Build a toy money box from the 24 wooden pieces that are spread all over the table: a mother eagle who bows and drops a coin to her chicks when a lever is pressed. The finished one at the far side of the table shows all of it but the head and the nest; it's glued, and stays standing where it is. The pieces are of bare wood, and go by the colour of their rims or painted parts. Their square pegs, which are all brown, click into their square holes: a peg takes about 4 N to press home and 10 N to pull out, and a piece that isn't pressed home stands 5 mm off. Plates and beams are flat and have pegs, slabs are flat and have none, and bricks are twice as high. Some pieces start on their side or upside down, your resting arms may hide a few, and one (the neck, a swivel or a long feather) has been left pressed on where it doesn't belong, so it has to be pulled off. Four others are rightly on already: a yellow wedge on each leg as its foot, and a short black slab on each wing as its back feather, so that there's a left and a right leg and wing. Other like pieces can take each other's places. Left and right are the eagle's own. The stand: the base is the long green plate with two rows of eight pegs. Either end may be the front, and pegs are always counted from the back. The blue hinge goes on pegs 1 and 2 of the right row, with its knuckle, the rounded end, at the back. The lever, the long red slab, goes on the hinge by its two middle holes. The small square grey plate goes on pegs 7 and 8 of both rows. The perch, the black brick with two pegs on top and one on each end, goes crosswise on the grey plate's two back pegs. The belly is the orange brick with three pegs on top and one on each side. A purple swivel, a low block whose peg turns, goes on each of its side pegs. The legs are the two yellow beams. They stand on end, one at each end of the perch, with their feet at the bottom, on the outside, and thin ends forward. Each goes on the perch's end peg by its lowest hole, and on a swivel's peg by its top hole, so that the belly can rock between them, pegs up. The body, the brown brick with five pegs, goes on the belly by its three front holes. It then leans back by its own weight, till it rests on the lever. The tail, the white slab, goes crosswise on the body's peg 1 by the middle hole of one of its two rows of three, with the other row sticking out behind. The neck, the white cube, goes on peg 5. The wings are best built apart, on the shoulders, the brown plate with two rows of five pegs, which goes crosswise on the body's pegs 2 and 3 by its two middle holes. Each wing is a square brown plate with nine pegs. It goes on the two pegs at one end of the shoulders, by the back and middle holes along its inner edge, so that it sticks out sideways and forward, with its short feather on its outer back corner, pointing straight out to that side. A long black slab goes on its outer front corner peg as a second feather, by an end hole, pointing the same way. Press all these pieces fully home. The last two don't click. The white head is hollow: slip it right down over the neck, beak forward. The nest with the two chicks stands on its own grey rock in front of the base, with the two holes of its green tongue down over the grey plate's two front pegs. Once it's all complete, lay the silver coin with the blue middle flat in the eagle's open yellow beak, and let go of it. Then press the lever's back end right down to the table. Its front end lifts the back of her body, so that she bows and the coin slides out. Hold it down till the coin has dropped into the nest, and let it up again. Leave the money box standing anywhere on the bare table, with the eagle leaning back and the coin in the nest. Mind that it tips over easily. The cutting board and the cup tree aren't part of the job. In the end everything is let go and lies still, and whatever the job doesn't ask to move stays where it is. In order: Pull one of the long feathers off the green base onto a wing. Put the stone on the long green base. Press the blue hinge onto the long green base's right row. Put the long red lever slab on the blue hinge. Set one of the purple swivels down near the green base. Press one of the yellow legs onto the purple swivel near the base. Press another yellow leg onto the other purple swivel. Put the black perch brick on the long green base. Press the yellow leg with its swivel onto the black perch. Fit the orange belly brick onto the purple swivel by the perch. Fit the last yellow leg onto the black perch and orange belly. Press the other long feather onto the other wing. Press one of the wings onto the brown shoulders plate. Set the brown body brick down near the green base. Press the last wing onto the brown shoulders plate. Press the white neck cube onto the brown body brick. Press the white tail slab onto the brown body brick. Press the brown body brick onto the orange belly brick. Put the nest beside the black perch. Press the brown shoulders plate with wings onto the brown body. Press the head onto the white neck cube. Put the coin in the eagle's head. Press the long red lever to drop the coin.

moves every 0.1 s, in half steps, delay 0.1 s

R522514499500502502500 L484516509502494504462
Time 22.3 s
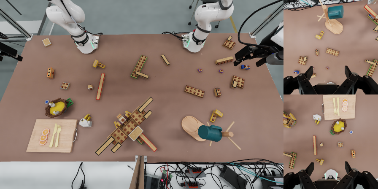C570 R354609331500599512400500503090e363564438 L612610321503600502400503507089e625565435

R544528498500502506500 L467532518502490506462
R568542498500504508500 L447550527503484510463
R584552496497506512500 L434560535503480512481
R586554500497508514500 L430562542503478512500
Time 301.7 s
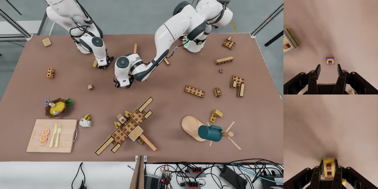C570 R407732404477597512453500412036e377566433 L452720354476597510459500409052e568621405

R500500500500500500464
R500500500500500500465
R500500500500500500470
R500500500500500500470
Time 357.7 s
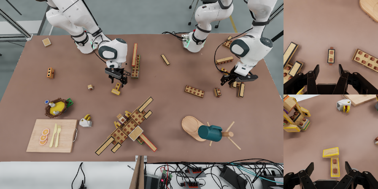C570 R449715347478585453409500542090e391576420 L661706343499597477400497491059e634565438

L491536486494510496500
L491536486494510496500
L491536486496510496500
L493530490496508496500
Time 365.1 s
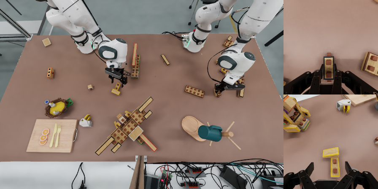C570 R449715347478585453409500542090e391576419 L659728336500597474400500498031e638575414

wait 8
R494516492
R491532482
R485546473
R486554467
R494548470
R499542472
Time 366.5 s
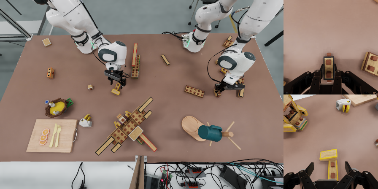C570 R446720344477585453409498542090e392578416 L659728336500597474400500498031e638575414

R503536476
R505530478
R505524482
R505522482
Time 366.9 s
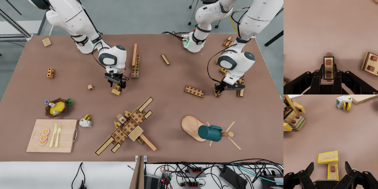C570 R445725342476585453409498542090e393581413 L659728336500597474400500498031e638575414

R505520482500502494500
R503520484500502494500
R503520484
R503520486
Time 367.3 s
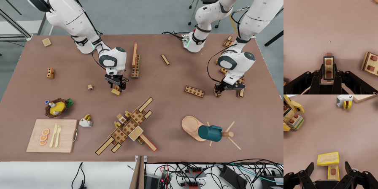C570 R445727340476585453409498542090e394582411 L659728336500597474400500498031e638575414

R505516488
R507512490
R507508490
R506506492
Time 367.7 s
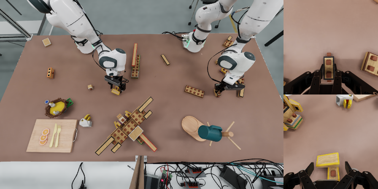C570 R444729339476585454410498543090e394583410 L659728336500597474400500498031e638575414

R504504494
R502504496
hold
hold
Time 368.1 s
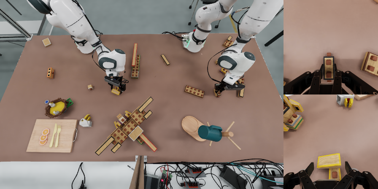C570 R445729339478586453410500543090e394584409 L659728336500597474400500498031e638575414

hold
R502498502500500500460
R502498502500500500460
R500498502500500500460
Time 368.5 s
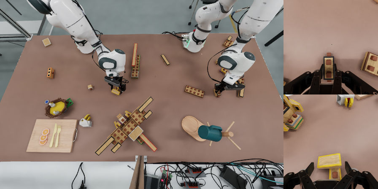C570 R445729338478586453410500543081e394584409 L659728336500597474400500498031e638575414

R500498502500500500460
R500500502500500500460
R500500502500500500460
R500500502500500500460
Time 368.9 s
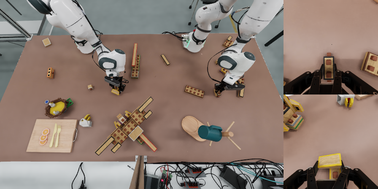C570 R445729338478586453410500543064e394584409 L659728336500597474400500498031e638575414

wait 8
R498494500 L502496498
R498488500 L502490498
R498474500 L502476498
R498460500 L502462498
R498436504500502496490 L490440501500502500490
R498416506500504492490 L474418505500506500490
R495410514503510484490 L445408511502512502490
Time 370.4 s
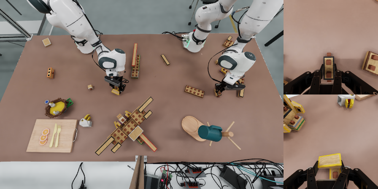C570 R446727337480586453410502543064e393583410 L660727336501597475400501500031e637574415

R487410523505512478490 L421406524502516502490
R480418531507514474490 L408412533502518502490
R474426533507514474490 L404422541502520500490
R474430535507516474490 L404432543502522500490
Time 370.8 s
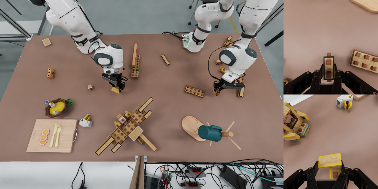C570 R448717338487588454413513548064e389578415 L650718337499597476400501510031e633569423

R476432537507516474490 L404438543502522500490
R480444533507512480490 L428448534502516500490
R480444533507512480490 L426452534502516500490
R482444533507514478490 L420454534502516500490
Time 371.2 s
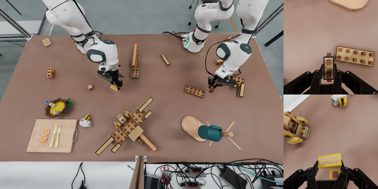C570 R448711340496590457420522555064e384573421 L637713341497597478402502522031e630566432

R482440533507514476490 L408454535502520500490
R481448527505510482490 L424456530502514500490
R478446529505510482490 L422456530500516500490
R480444533507512480490 L422456532500516500490
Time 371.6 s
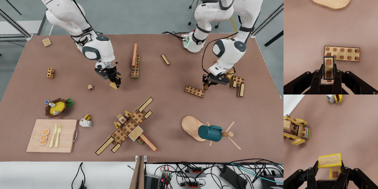C570 R448705343504592460427530562064e381570426 L626711344495598480405501532031e628565437

R480442537509514476490 L412456535502520500490
R478448531505510482490 L428458530502516500490
R476450533505510482490 L426458530500516498490
R476452539505512482490 L424460532500518498490
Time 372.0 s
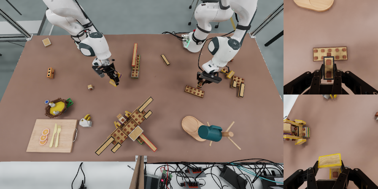C570 R449700347512593464435534568064e379567432 L614709347492598482409501542031e626564440

R478450543507514478490 L414462536500520498490
R478456537503510484490 L430464532500514500490
R478462541503510484490 L428464530500516500490
R481466549505512482490 L424464532500516500490
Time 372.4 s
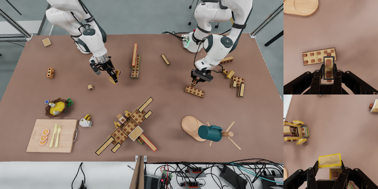C570 R448696351519593468444537574064e377565439 L602707351491598484414501552031e625563443

R483470555507512478490 L414464534500520500490
R484472545505510484490 L428466528500514500490
R482476547505510482490 L426466528500516500490
R481478549507512480490 L422466528500516500490
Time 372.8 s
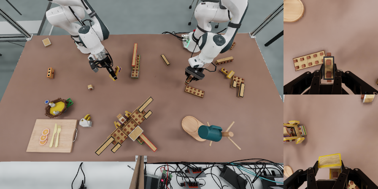C570 R448694357526592471454538580064e376564445 L591707355490598485420501561032e623563445

R483482553509512478490 L412466528500518502490
R486482545507508482490 L425466522500514502490
R488484547507508482490 L421466520500514502490
R487488549509510478490 L417468520502516502490
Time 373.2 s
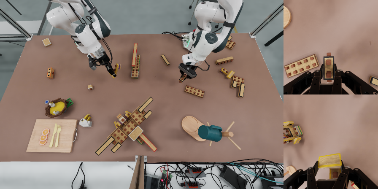C570 R448694362533591474463538585064e374563448 L580706359488598487427501569032e622563446

R489490554511512477490 L407470521502518502490
R490490546507508480490 L421472516502514502490
R492494544509508480490 L417476516502516504490
R494500544511510479490 L413482516502516504490
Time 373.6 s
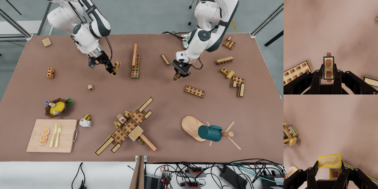C570 R447696368539589477473535590064e372563449 L569704362487598488435501576031e620563447

R496506548513510475490 L401486519502520504490
R498502540511506479490 L415488514504516502490
R502506536511506479490 L413490514504518502490
R506512534513508477490 L409492511504520502490
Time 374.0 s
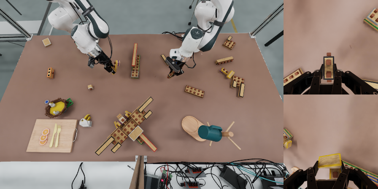C570 R446699373545587480482531593064e372563448 L558704366485598489443500582031e618563445

R508518536515510473490 L401492515502522502490
R509514526513506479490 L417490510502518502490
R509522522513506481490 L415492512502520502490
R511530523515508479490 L413490510502522502490
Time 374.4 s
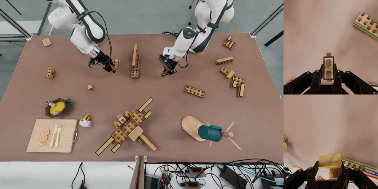C570 R446701377553583484490525596064e372563448 L546705370483598492451499587031e615564442

R513538525517510477490 L405490513500524502490
R507534516513508481490 L419490508500520500490
R507536510515508481490 L415492510500520500490
R514534509515510481490 L413492510500522500490
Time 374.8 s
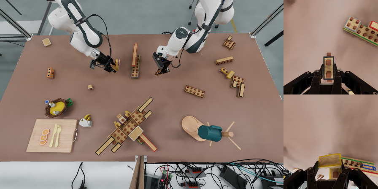C570 R447706381559580489496516599064e374563445 L534705373480598494460498592031e612566438

R518536509517512477490 L405492511498524500490
R516528503513508481490 L421492508498520500490
R520530497511508483490 L417492508498520500490
R524528491511508483490 L415492510498522500490
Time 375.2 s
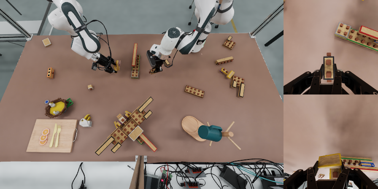C570 R447712384564576494502506600064e378565440 L523706376478598496470497596031e608568434

R533530490511510481490 L405490511498524500490
R531522484507508484490 L419490508498520500490
R525516481501506488490 L417492508498520500490
R519506479496504492490 L413494508498522500490
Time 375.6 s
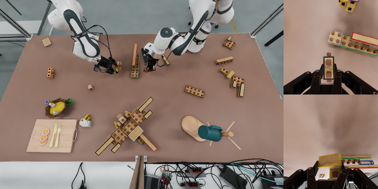C570 R449716386568573498505498600064e382566436 L511706380476597498481497598031e604570430

R519496479494504492490 L405494509498526500490
R517492479494502492490 L422492506498520500490
R517490481494502492490 L422498504496520500490
R513492485494502494490 L428502502496520498490
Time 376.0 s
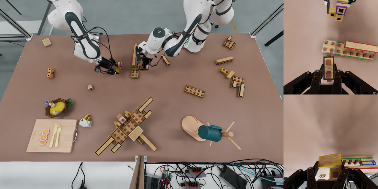C570 R451717385569572497506498600064e384567435 L500707383475597500491497600031e600573426

R507498490496500496490 L432502502496520498490
R504502498 L436502501496518498490
R502504502 L448498495496514498490
L460502492496510498490
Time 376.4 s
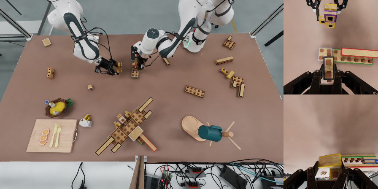C570 R452716383571571496507500600064e384567434 L491709386474596502500497600031e595577422

L470504490496508498490
L477504489494508498490
L479504489494508498490
L477504489494506498490
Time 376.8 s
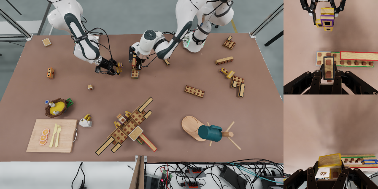C570 R452717383571571496506499600064e384568434 L488711387474596504503497600031e593579420

L477504487494506500490
L477504487494506500490
L481500483494504500490
L483494483492504500490
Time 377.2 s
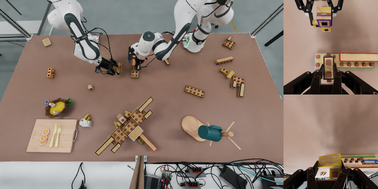C570 R452717383571571496506499600064e384568434 L486713388474596505505496600031e591581419

L485490481492502500490
L487488481492502500490
L489488481492502498490
L491488482492502498490
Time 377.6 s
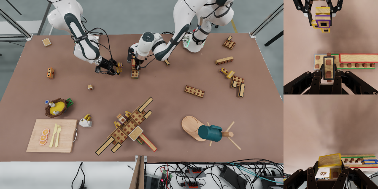C570 R452717383571571496506499600064e384568434 L485714387473596505506497600031e591582418

L491488486
L496492492
L500496498
L504498500
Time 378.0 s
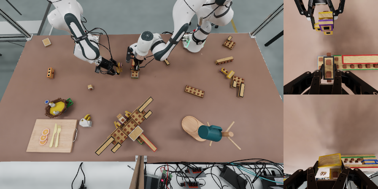C570 R452717383571571496506499600064e384568434 L484712385473596502508500600031e590582419

L506500500
L504500500
L504500500
hold
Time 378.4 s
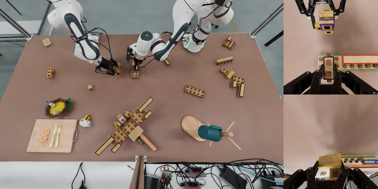C570 R452717383571571496506499600064e384568434 L484712385474597502507500600031e590582419

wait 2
L498502500
L494506498
L492508496502502500490
L492514498
L492520498
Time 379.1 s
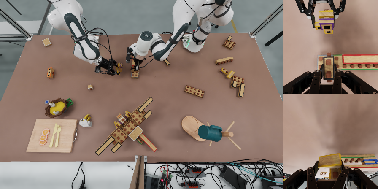C570 R452717383571571496506499600064e384568434 L484713385475597502507500600031e590582419

L492522498
L492524498
L490518497
L490512497
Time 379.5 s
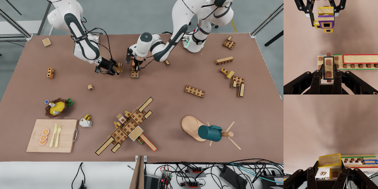C570 R452717383571571496506499600064e384568434 L484715385476597503507499600031e589583418

L488508497
L490506497
L490506497
L490506497
L490506497
L492506498
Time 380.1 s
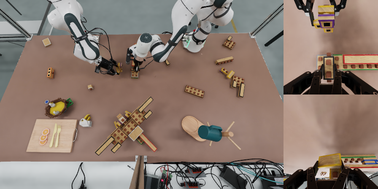C570 R452717383571571496506499600064e384568434 L484715385475597503507499600031e589583417

L494504500
hold
hold
hold
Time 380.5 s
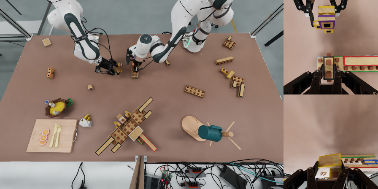C570 R452717383571571496506499600064e384568434 L483716385474597503507499600031e588584416

L502496498
hold
hold
hold
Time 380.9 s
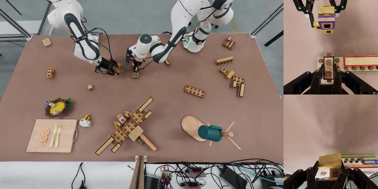C570 R452717383571571496506499600064e384568434 L483716385474597503508499600031e588584416

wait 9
L502500500
L504504500
L504506500
L504508502
L502508502
L502508504
L502508504
L502508504
L502508504
L502508504
L502508504
L502506504
L500506502
L500504500
hold
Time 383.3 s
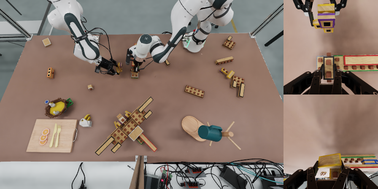C570 R452717383571571496506499600064e384568434 L483717385475597503508499600031e588584416

hold
hold
hold
hold
L498496500
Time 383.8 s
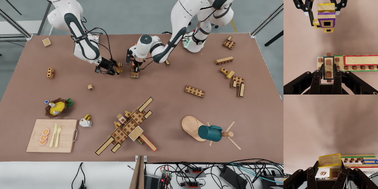C570 R452717383571571496506499600064e384568434 L483717385475597503508499600031e588584416

L498490500
L498494500
L498496500
L498498500
L498500500
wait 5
L498502500
L498504500
L498506500
L498506498
L498508498
L500508498
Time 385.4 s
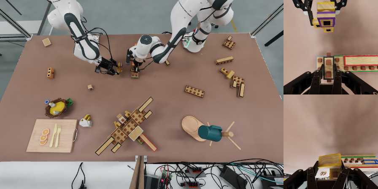C570 R452717383571571496506499600064e384568434 L483718385474597503508499600031e587585416

L500510498
L502510498
L502510498
L502510500
L502510500
L502510500
L502508502
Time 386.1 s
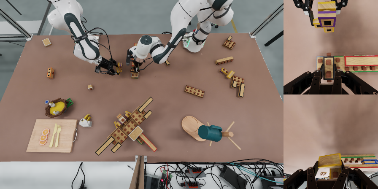C570 R452717383571571496506499600064e384568434 L483718385474597503508499600031e587585416

L500504502
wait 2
L498502500
L498506500
L500512500
L502516502
L502520502
L504526502
